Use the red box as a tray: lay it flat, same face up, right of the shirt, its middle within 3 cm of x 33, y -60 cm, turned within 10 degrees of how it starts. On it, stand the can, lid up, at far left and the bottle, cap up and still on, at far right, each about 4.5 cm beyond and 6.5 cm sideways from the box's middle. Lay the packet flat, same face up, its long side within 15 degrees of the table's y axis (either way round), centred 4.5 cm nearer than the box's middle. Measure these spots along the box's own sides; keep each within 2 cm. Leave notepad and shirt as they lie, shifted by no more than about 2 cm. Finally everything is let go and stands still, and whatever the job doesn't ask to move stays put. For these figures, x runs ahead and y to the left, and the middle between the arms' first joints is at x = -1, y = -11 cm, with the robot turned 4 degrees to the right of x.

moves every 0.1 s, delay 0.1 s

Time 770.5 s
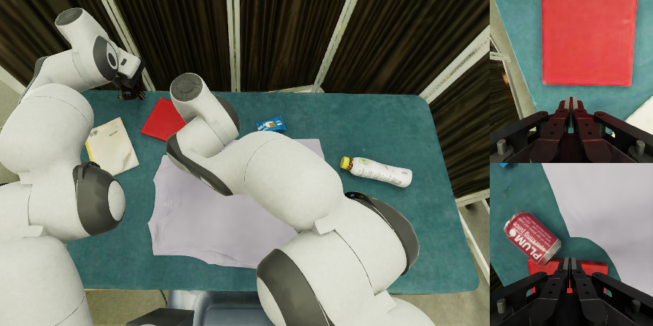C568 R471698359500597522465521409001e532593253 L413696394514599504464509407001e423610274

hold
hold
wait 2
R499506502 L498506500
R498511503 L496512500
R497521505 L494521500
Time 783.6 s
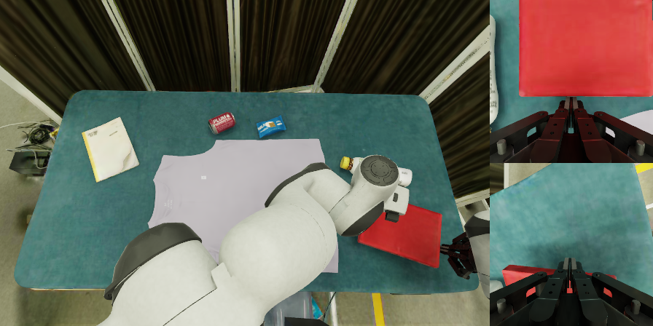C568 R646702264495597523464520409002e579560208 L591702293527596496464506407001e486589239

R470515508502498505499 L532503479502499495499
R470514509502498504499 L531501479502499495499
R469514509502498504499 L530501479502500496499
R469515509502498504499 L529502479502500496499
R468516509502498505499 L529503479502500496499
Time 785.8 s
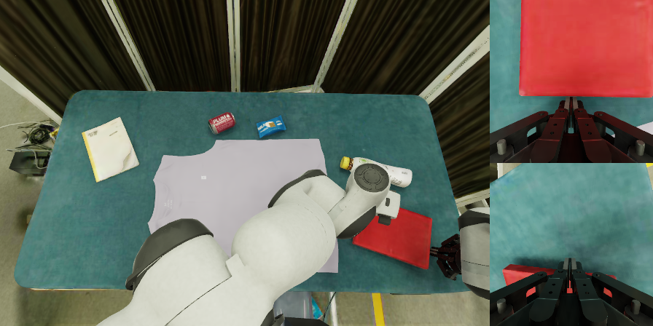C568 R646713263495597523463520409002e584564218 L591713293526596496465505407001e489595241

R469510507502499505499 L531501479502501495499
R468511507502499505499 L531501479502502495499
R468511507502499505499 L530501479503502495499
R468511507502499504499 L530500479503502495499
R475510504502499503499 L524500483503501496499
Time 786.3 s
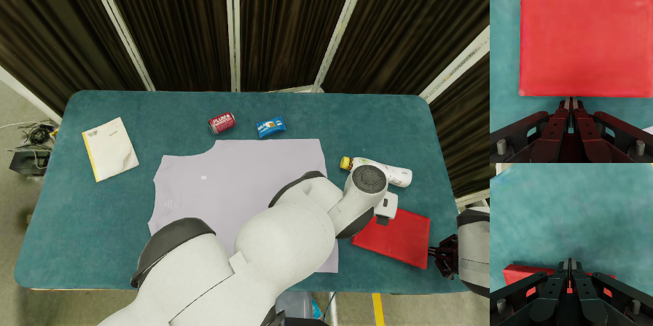C568 R646715263494597523463519409002e586566219 L591715293526596495465505407001e489596242

R481508501501499502499 L519502488503500497499
R488506498501499500499 L512503492504500498499
R496504495501500499499 L506504497504499499499
R501500493 L501501500504499499499
R506497490500500498499 L495499503504499500499
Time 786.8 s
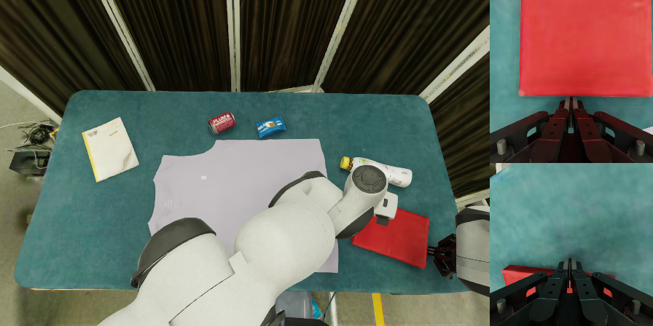C568 R646716264495597523464520409002e586566220 L591715293526596495465505407001e489596242

R508487488 L493488504504499500499
R508478485 L491478505504499500499
R505462484 L490461504504499500499
R500448486 L489446502503499500499
R494456488502502501499 L487455498
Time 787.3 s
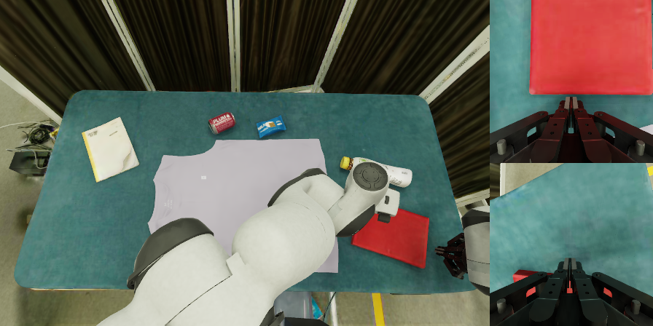C568 R652711263497598521466519408002e586565218 L592711295528596497465507407001e488594241

R488469489503503501499 L485469494
R483486487502502501499 L484485492
R482497485 L485497491
R483502485 L487501491
R485502486 L489500493
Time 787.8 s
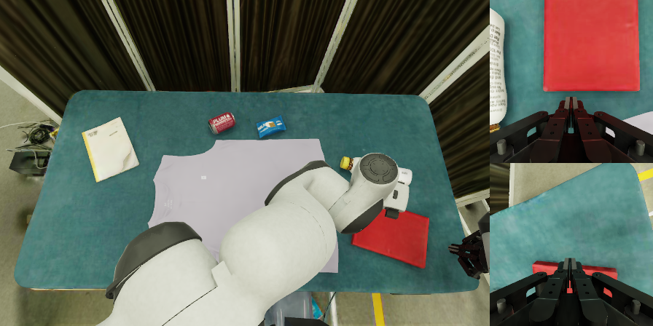C568 R653702264497597524465521409002e581561211 L591701296528596498465508407001e485589239

R487501486 L492498496
R488500486 L495497498
R488500486 L496497499
R489499488 L497498500
R491498490 L498499500
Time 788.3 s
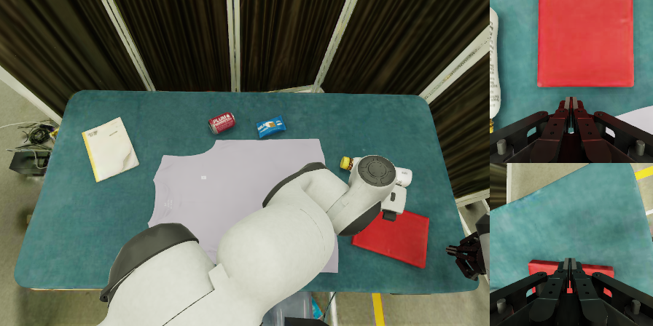C568 R652702263497597523465521409002e581561211 L589701294527596498465507407001e485587239

R492498491
R492498491
R492499491
R492499491
R492499491
R492499491
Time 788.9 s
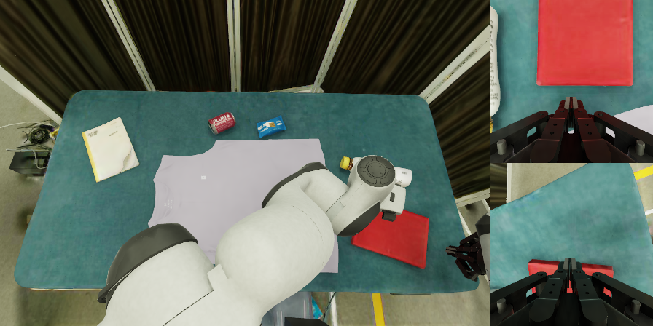C568 R651702263497597523465521409002e581561210 L588701294527596498466507406001e484587238

R492499491
R493498492
R496498494
R499498497
R501499498
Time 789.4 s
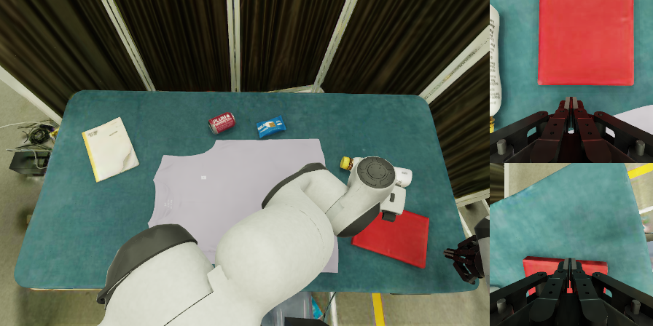C568 R649702261496597523464520409002e580560209 L588701294527596499466508406001e484587238

hold
R502501499
R502501499
R502501499499501499540 L489499508500498501540
R502501499499501499540 L477498516499496502540
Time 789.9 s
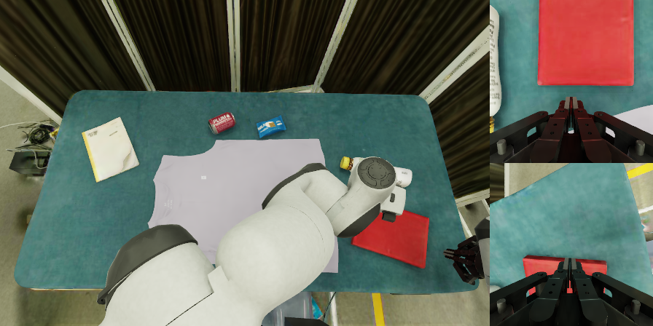C568 R649702261496597524464520409003e580560208 L588701295527596499466508406003e484587238

R502500499500500499540 L466497523499493504540
R502500500500500499540 L458496526498492505540
R502500500500500499540 L455495526497492505540
R502501500500500499540 L465496517497494504540
R500495502500500499540 L465496515496494504540
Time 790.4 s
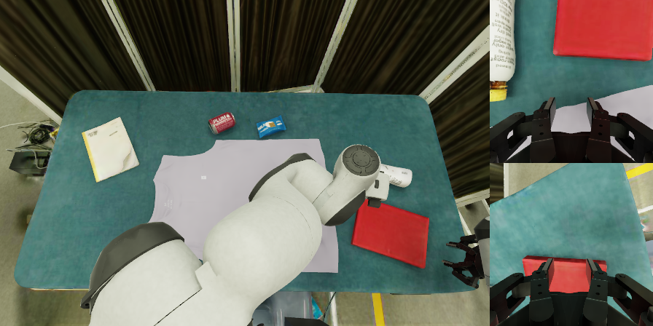C568 R649702261496597523464520409045e579560208 L577701304523597502474509404044e481584239

R497489504500499499535 L464496514496494505537
R494483507500499499526 L460496517495493505529
R494485506500499499517 L467497513496495504520
R486485511500498500508 L466496515496495504511
R479486516499497500500 L464497516496494505500
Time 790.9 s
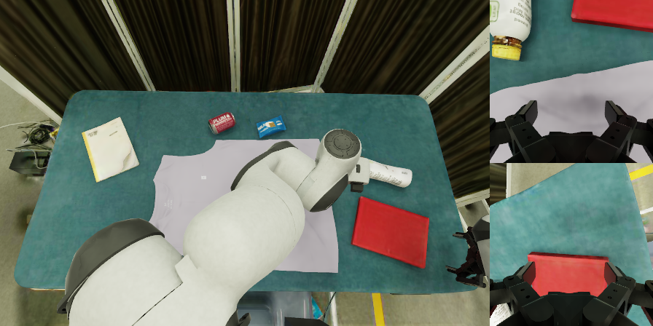C568 R648697263497597523465520408085e577558205 L563699313518598503482506402085e477582240

R474486520499496500500 L460497518495493505500
R477489517499497501500 L468497513496495504500
R473493521499496501500 L467497515496495504500
R469497524499495501500 L466497515496494504500
R464499530498494500500 L462497518496493505500
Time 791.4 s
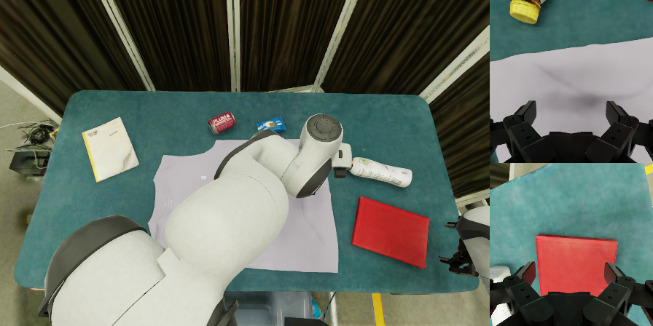C568 R641694269497598521469519407085e574557203 L552699321514599503490504401085e474580241

R470501525499495500500 L469497514496495504500
R470501527499495500500 L468497515496495504500
R471501527499495499500 L467496516496494504500
R469502530498495498500 L463496519496493505500
R474502526499496498500 L470497515496495504500
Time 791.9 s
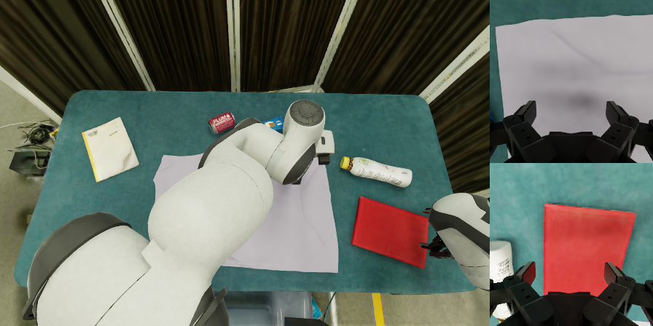C568 R629694279495598519476517405085e571557204 L540698328509600502498503400085e471580243

R473502529499496498500 L469497517496495504500
R473502530499495498500 L469497519496494504500
R471503533499495498500 L466496522495493505500
R477503530499496498500 L473497519496495504500
R476504533499495498500 L472497521496495504500
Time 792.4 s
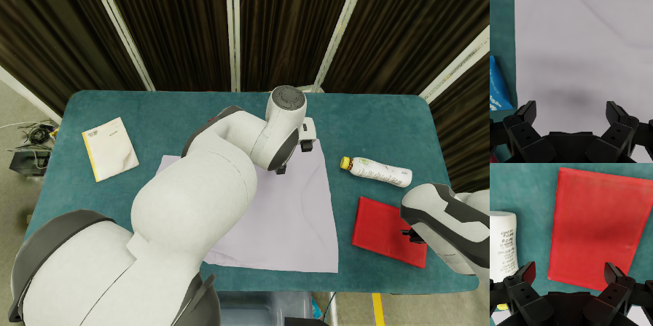C568 R616693288495598517482516403085e569557206 L527697336504600501507501400085e469579244

R476505535498495498500 L471498522496494504500
R473506539498495498500 L468499524496493505500
R478508535498496499500 L474501521496495504500
R476509536498495499500 L474502523496495504500
R475510537497495499500 L473504525496494504500
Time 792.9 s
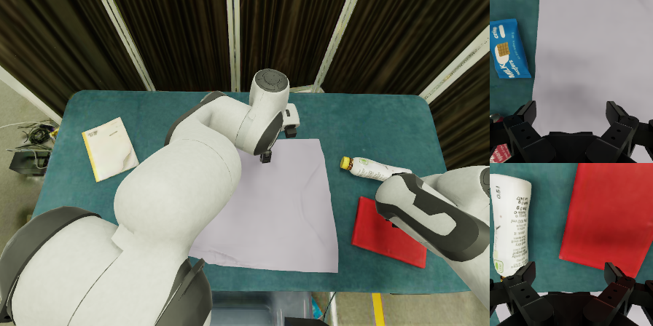C568 R604692298496599516490515402085e567558209 L513694344499600500516500401085e466580247

R472510540497494499500 L469505528496493504500
R476510535497495500500 L475505524496494504500
R474510536497495500500 L473505525496494504500
R473510537496495500500 L472505526496494504500
R469510540496495500500 L469504528495494504500
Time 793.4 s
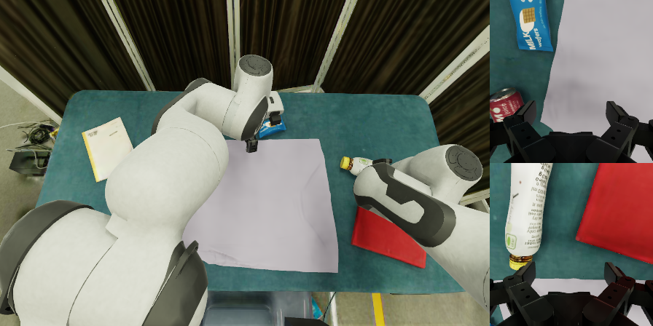C568 R595693308497599515496514401085e566559214 L502693351495600499524500403085e464581250

R474510535496496500500 L475505524496495503500
R472510536496495501500 L474505526496495504500
R471511537496495500500 L472505527496494504500
R468510540496494500500 L469505529496493505500
R473510535496495500500 L475505525496495503500
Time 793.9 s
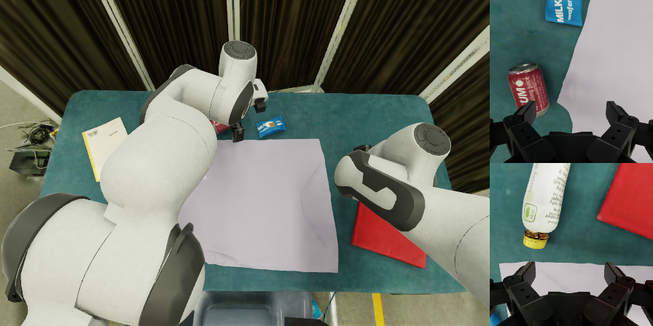C568 R584693318498599512502512401085e564561220 L490692359491599496532500405085e462585254

R471511537496495500500 L474505526496494503500
R470511538496495500500 L472505526496494504500
R467511541496495500500 L468505529495493504500
R472511536496496501500 L475506525496495503500
R471512537496495500500 L479507523496496503500
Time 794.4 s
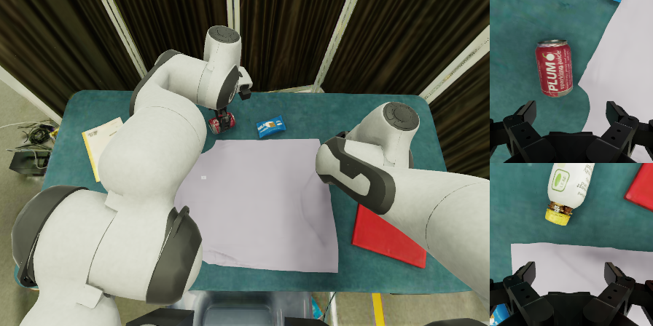C568 R572693329498599510510510401085e562564227 L477691368486599494541500409085e460590259

R470512538496495500500 L482507520496496503500
R466512541496494500500 L483507519496496503500
R471512536496495500500 L488506516497497502500
R469512537496495500500 L493507512497499501500
R468512538496495500500 L498507507497500500500
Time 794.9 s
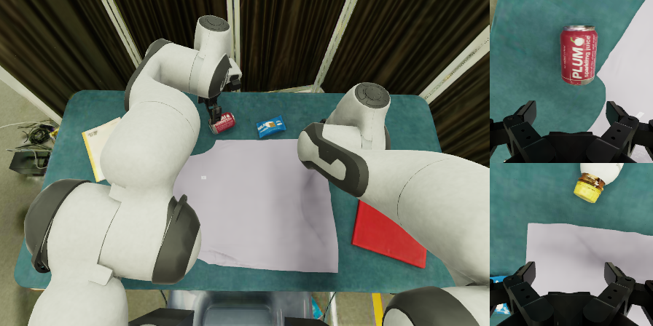C568 R562693338499600508516508402085e560568234 L470691373483598492545501411085e459595263

R465512542496494500500 L501507504497500500500
R470512537496495501500 L502507502497500500500
R468513538496495500500 L501507502497500500500
R467513539496495500500 L501507501497500500500
R464513542496495500500 L501507501497501500500
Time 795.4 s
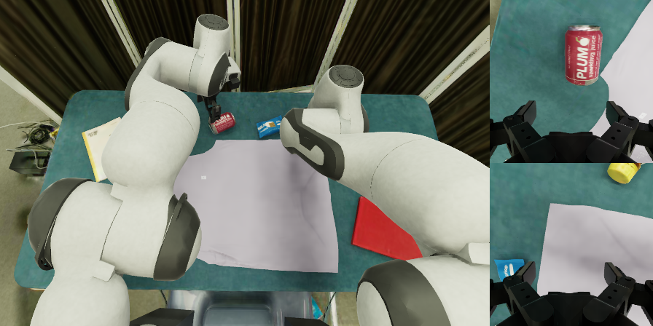C568 R552693348500600506522506403085e557574241 L470691374483598492545501411085e459596264

R469513537496496501500 L501507501497501500500
R468513538496495501500 L501507501497501499500
R469514537496495500500 L501507501497501499500
R469513537497495500500 L501507501497501499500
R470513535497496500500 L501507501497501499500
